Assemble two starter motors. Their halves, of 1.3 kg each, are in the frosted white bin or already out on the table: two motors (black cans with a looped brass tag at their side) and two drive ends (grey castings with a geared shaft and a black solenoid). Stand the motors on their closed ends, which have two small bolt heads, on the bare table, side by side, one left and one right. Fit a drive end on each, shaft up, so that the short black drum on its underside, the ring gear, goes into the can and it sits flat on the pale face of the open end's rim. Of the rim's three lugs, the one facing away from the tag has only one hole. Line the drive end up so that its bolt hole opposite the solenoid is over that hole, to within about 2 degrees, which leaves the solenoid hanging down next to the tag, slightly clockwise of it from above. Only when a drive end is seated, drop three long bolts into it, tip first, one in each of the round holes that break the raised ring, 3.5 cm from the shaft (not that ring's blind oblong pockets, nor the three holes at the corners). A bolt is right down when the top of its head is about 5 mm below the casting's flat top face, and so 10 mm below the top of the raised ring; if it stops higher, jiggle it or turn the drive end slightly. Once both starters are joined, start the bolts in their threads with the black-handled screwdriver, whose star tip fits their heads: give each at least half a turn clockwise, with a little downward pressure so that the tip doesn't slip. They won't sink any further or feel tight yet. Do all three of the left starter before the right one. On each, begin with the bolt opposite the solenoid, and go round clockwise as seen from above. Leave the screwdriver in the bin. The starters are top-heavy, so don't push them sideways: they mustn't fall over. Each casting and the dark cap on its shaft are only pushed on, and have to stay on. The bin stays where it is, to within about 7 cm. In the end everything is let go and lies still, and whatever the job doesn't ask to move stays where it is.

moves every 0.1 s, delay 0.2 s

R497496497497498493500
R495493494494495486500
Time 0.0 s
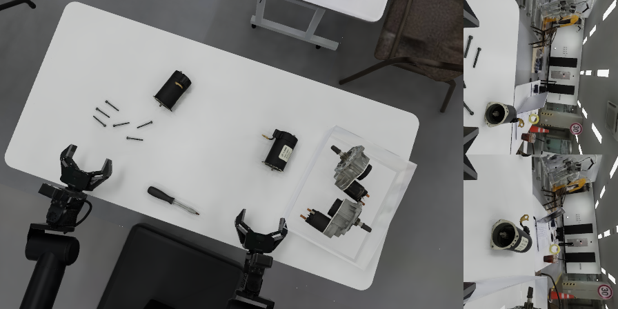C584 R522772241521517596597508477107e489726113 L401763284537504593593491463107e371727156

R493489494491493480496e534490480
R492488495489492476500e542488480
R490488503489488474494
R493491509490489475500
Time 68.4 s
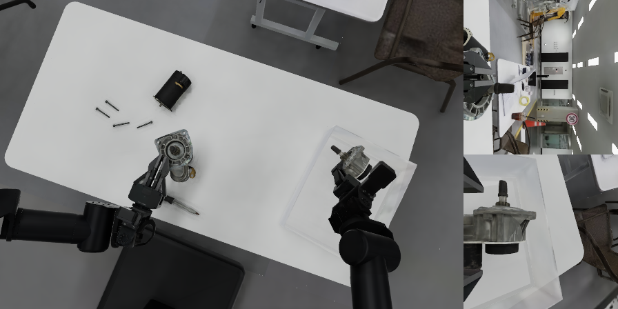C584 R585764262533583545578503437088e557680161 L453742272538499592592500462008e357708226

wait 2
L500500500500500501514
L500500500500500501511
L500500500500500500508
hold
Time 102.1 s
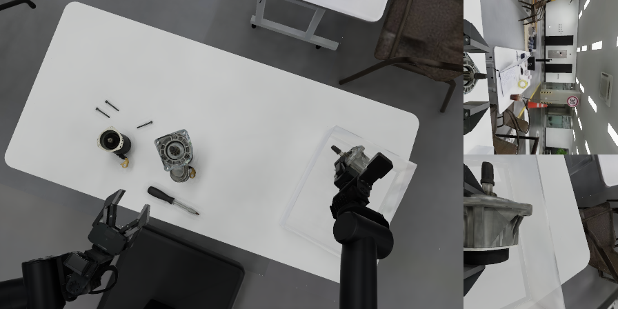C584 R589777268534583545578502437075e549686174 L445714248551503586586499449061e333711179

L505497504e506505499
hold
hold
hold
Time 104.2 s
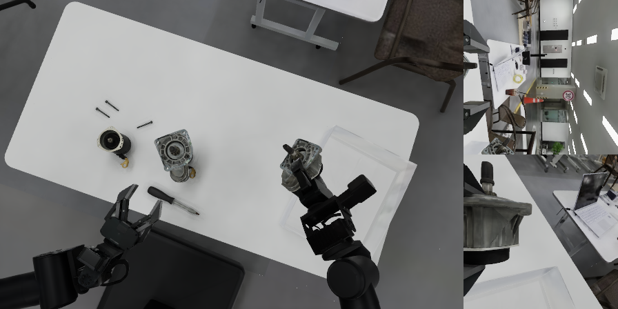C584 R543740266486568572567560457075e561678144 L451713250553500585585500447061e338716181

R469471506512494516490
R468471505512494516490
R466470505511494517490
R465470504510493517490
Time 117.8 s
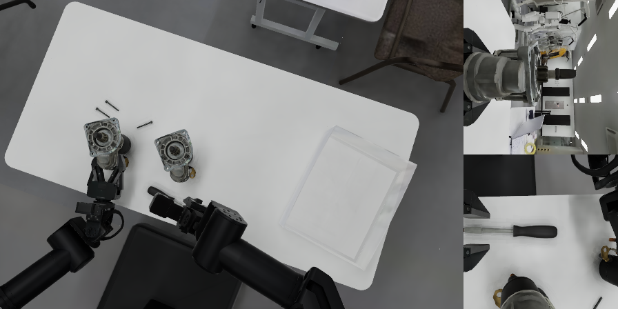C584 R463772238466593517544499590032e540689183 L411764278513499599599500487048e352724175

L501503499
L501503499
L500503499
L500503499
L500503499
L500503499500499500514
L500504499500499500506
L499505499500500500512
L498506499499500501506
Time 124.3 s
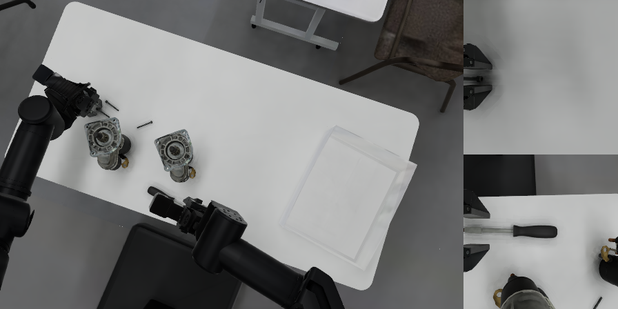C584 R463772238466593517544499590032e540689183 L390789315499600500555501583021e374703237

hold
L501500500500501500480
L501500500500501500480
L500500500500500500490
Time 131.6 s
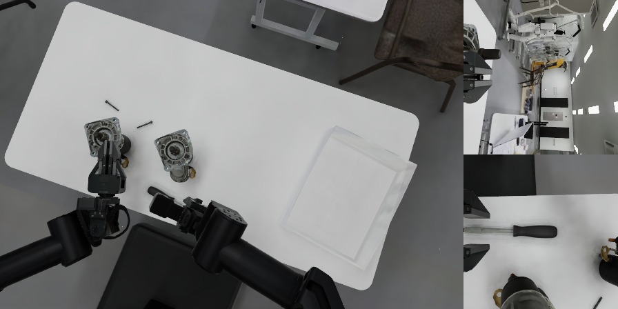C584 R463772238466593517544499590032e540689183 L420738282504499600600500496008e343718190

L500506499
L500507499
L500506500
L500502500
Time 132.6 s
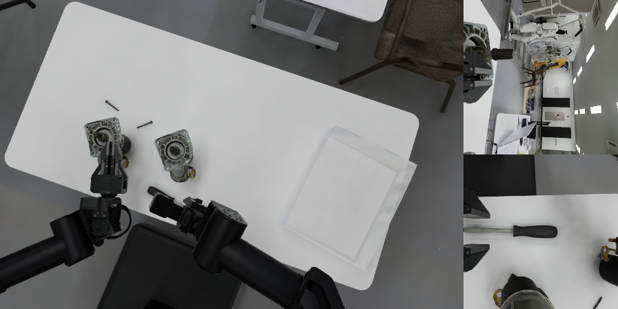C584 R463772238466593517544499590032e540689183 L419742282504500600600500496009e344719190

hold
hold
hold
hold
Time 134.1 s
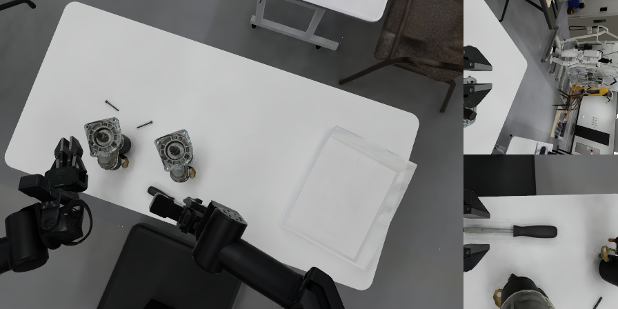C584 R463772238466593517544499590032e540689183 L395728283488537592597486519017e328705191

L488523537480485490500e529523528
L502528537481485490500e542531532
L514536533480486489500
L515536533480486489500
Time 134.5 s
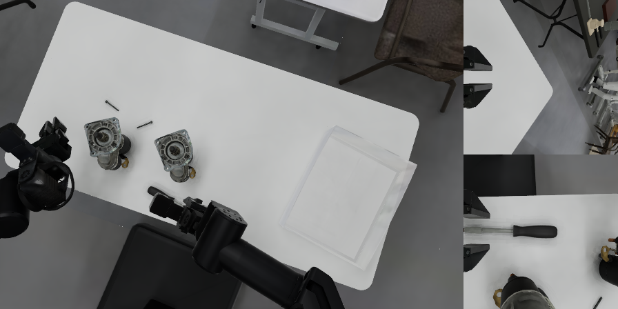C584 R463772238466593517544499590032e540689183 L385736295477566571589484544017e332706200

L517539532479486488500
L517540534478486489500
L517541533480487490500e543489548
L514538534482488492500
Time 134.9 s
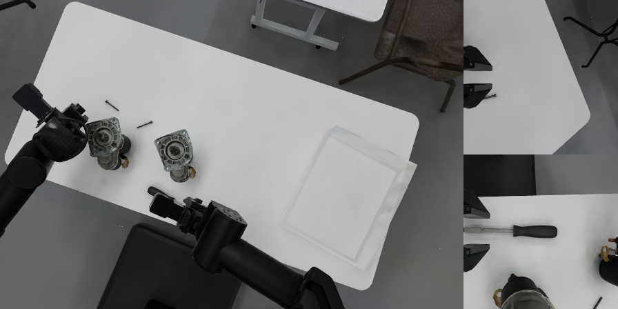C584 R463772238466593517544499590032e540689183 L391754306478588541575488565017e351713215

L516537527485491492500
L513531523489492494500
L508526515493495497500
L506522509497498499500
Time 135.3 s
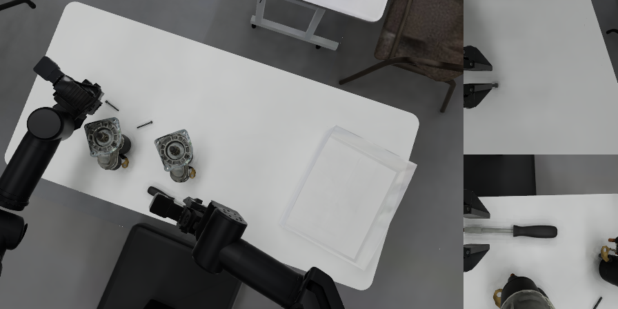C584 R463772238466593517544499590032e540689183 L396772318485598515563498578017e369708231

L502512503
L501503500
hold
hold
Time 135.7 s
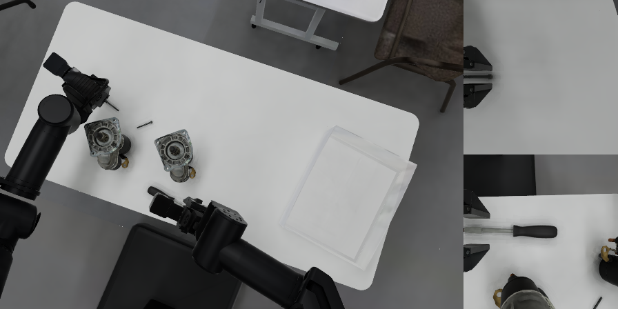C584 R463772238466593517544499590032e540689183 L398779321486598511560500580017e377704237

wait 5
L499509500
L498517500
L498518499
L499515500
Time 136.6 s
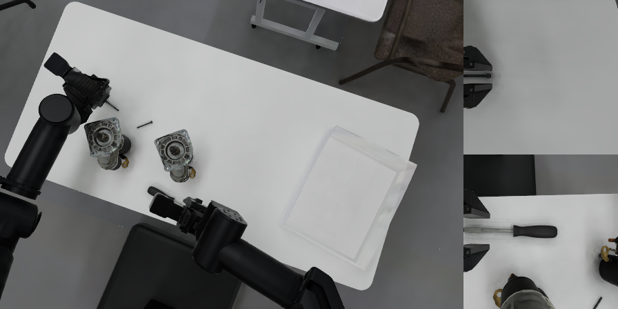C584 R463772238466593517544499590032e540689183 L398781321486598511560500580017e378703237

L500511501
L500507500
L501504501
L500504500
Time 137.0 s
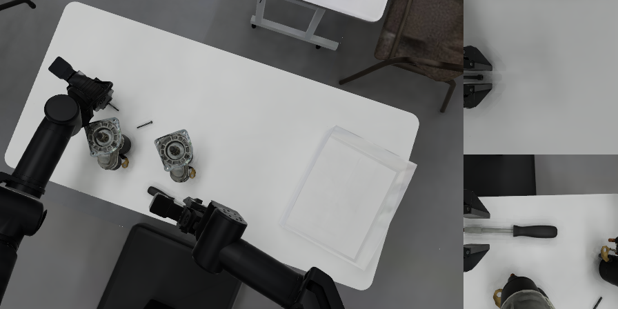C584 R463772238466593517544499590032e540689183 L398787321486598511560500580017e382701239

L500502500
L500502500
hold
hold
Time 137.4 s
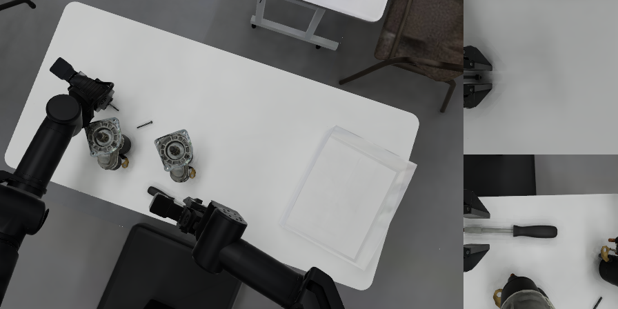C584 R463772238466593517544499590032e540689183 L398789321486598510560500580017e383701240

L500500500500500500483
L500500500500500500483
L500501500500500500492
L500501500500500500494
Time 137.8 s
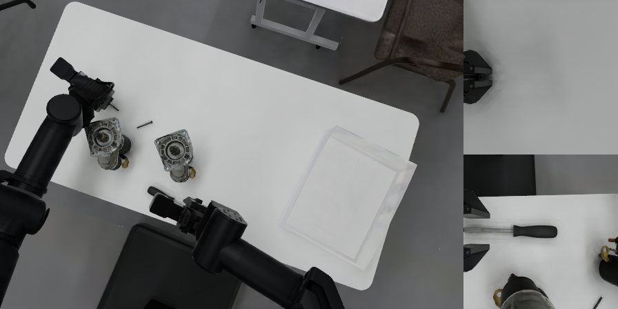C584 R463772238466593517544499590032e540689183 L398789321486598510560500580009e384700240

L500500500500500500494
L500500500500500500494
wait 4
L500483499501502500494
L500465499503505501494
L497450498508511501494
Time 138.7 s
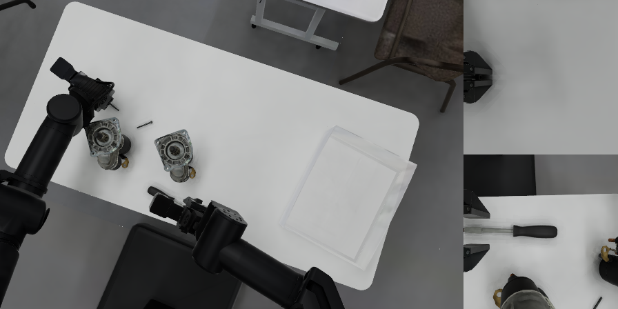C584 R463772238466593517544499590032e540689183 L398787321486598511561500579008e382701239

L497442495511516502494
L496438494515521504494
L497436493517524505494
L497438488517525505494
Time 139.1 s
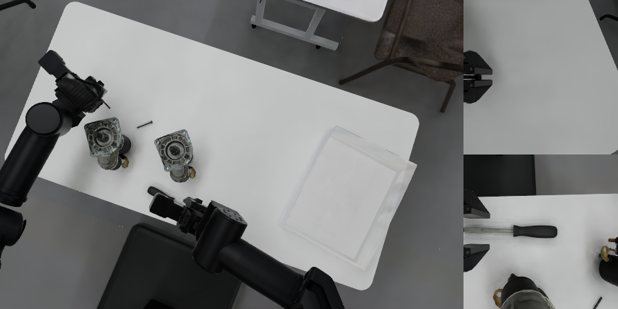C584 R463772238466593517544499590032e540689183 L398766320487596525575493566008e365706231

L497440485517525505494
L497451472517525505494
L496460460517524505494
L496479447516525506494e438460461
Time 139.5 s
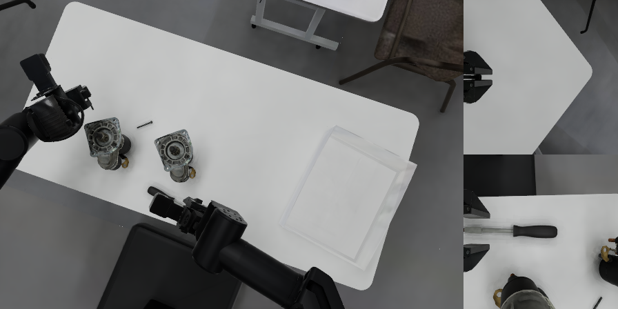C584 R463772238466593517544499590032e540689183 L399741315496585552594486531008e345701223

L497491439516525507494e439446458
L495502439512521507494
L498507455505514505494
L499508455506515504494
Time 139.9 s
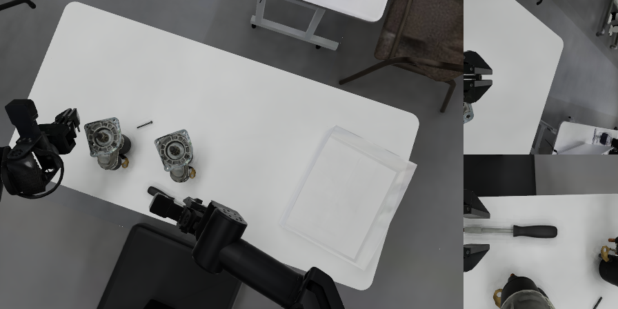C584 R463772238466593517544499590032e540689183 L399730296512569571599488494008e322687209

L499504467506511503494
L496508460504509503494e492509454
L499502457507512502494
L498503459505509501494
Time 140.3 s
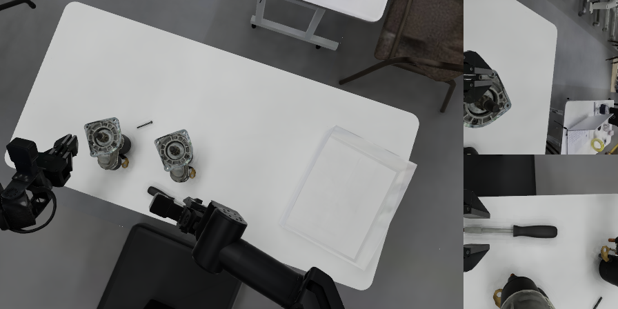C584 R463772238466593517544499590032e540689183 L399731281523562575597496474008e315680195

L497503466503506501494
L499501481501503501494
L499501493
hold
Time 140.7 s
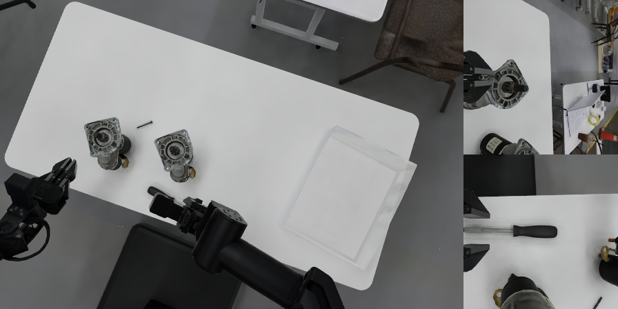C584 R463772238466593517544499590032e540689183 L398731267531557576593500462008e313681178

hold
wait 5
L502499506507500497494
L504499512514500494494
L505505510517500492494
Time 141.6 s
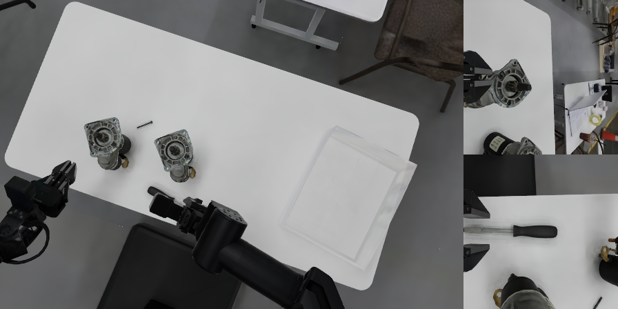C584 R463772238466593517544499590032e540689183 L399731267531555577592501462008e313682176

L505504510519500491494
L505506509519500490494
L505505510520500490494
L506505511520500490494
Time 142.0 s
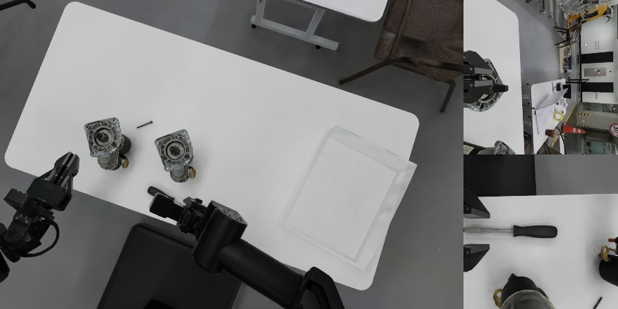C584 R463772238466593517544499590032e540689183 L400729272537527589592501461008e317690170

L506503513520499490494
L507502515518499492494
L507502516515500493494
L506507514508500496494
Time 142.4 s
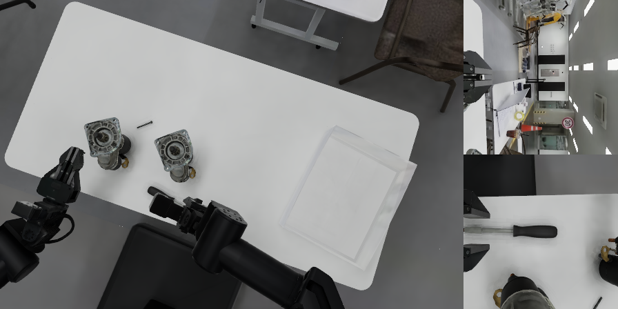C584 R463772238466593517544499590032e540689183 L402729277538494592592501462008e328705167

L506513512e519517506
L505507506e511509502
L502502502
hold
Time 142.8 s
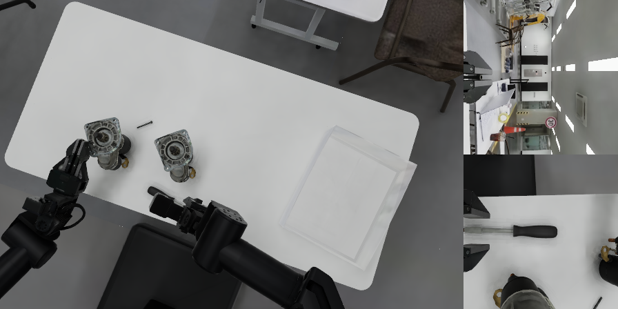C584 R463772238466593517544499590032e540689183 L404732282538483591592500462008e337715169

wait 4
L501503499
L501506499
L501506500
L501506500
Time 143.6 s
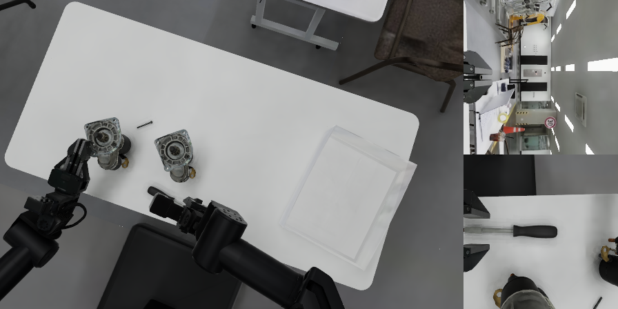C584 R463772238466593517544499590032e540689183 L404733282538483591592500462008e338716169

L500507500
L500506500
L501507500
L501506500
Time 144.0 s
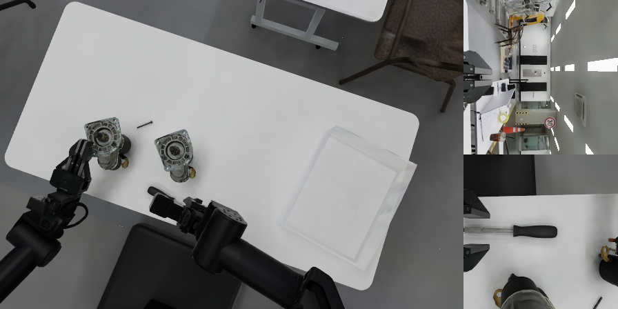C584 R463772238466593517544499590032e540689183 L404736282538483591592500462008e340717169

L500506500
L501508500
L501511500
L501511499
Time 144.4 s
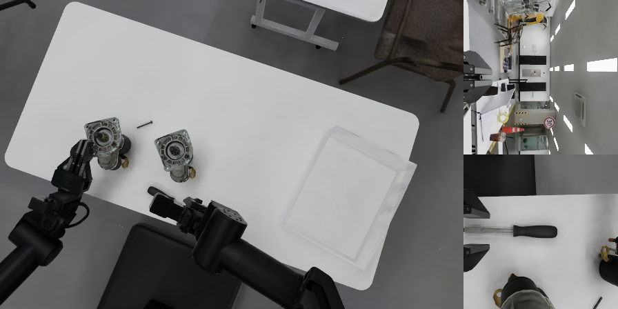C584 R463772238466593517544499590032e540689183 L404737282537481591592500462008e341718170

L500508499
L500506500
L501506500
L501503500
